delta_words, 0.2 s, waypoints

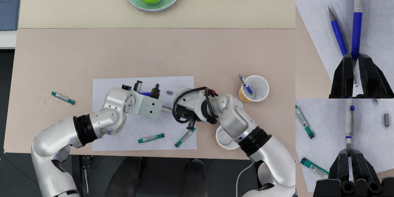R 55 831 106, -57 82 0, 30 21 93, 5. L -75 829 144, 14 97 18, -29 21 -93, 9. Camera 864, -5 98 18, 100 5 0

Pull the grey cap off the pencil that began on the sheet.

R right 7 up 3 near 2 tipaway 0 close 2 L tipaway 0 close 2
